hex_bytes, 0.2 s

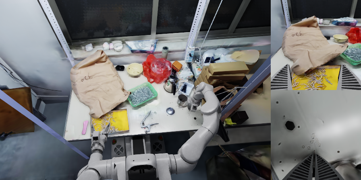R 459 1363 706, 3 99 10, -96 0 27, 2. L -289 1157 479, -8 37 92, 100 1 8, 119. Camera 1378, -2 83 56, 100 3 0

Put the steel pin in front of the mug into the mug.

7F580C7F3800800800FFF80080080080080080002E
